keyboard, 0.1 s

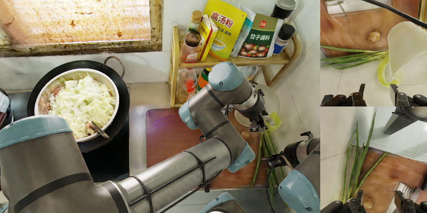R 364 710 163, -4 98 17, -96 0 -28, 56. L 352 688 289, 64 77 -6, 19 -7 98, 46. Camera 911, 0 90 45, 100 0 0

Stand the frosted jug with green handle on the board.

R> x1 L> x1
